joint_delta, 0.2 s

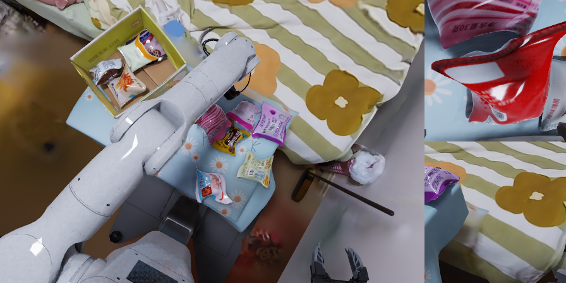R joints -131 -76 151 -123 10 28 72, 250 -403 245, 75 32 -58, 39 -92 -1, 79. L joints -1 -103 95 -33 -83 0 -77, 476 154 130, -30 25 -92, -91 20 35, 78. Camera 314 22 1039, 4 2 -100, 49 -87 0

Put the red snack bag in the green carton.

L496500500471500503526501
